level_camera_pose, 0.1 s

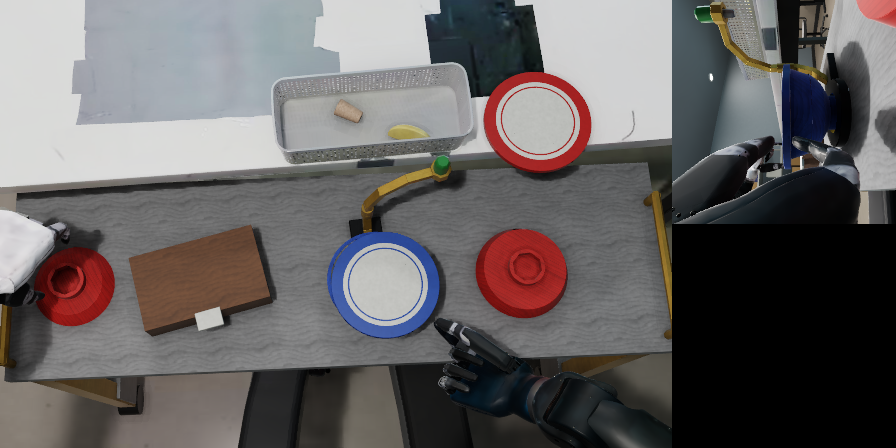R 129 1047 177, -74 -4 68, -5 100 1, 16, tips -3 96 167, -4 138 176, -13 98 123, -34 102 116, -48 104 110. L -360 1010 238, -3 100 -6, 46 7 88, 66, tips 1 106 135, 1 197 134, 10 127 91, 27 127 89, 49 130 87. Camera 1004, 0 96 28, 100 0 0
R532762294426496568495600501016t500500500i500500500m500500500r500500500l500500500 L410753309497600494546507588066t500500500i500500500m500500500r500500500l500500500

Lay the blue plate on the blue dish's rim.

R531761294426496568495600501002t500504498i500495498 L410753309497600494547507588070t500501500
